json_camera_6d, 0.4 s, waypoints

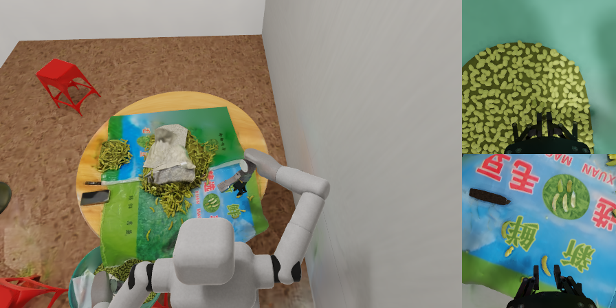R 33 200 1284, -23 63 75, -55 -72 44, 24. L -518 739 1324, 25 49 83, 5 85 -52, 8. Camera 1302, 0 -52 -85
{"right": {"position": [0.033, 0.200, 1.284], "rotation": [-0.807, 0.308, -0.503, -0.545, -0.715, 0.437], "gripper": 0.024}, "left": {"position": [-0.518, 0.739, 1.324], "rotation": [0.967, -0.172, -0.188, 0.051, 0.854, -0.518], "gripper": 0.008}}

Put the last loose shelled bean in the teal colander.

{"right": {"position": [0.033, 0.200, 1.284], "rotation": [-0.808, 0.309, -0.502, -0.545, -0.716, 0.437], "gripper": 0.024}, "left": {"position": [-0.519, 0.739, 1.325], "rotation": [0.967, -0.173, -0.186, 0.053, 0.855, -0.516], "gripper": 0.024}}
